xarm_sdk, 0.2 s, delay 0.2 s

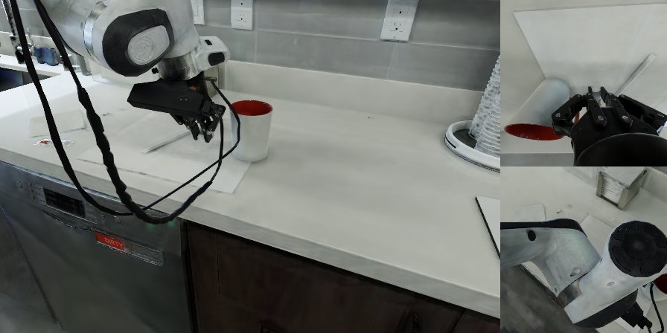R 680 -109 38, 33 2 -94, -6 100 0, 26. Camera 139 -476 352, 78 35 -52, 43 -90 2
arm.set_servo_cartesian([680.0, -109.0, 38.2, 179.9, 19.5, -176.7])
arm.set_gripper_position(250)

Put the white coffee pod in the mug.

arm.set_servo_cartesian([679.1, -125.7, 166.8, 180.3, 14.5, -176.5])
arm.set_gripper_position(139)
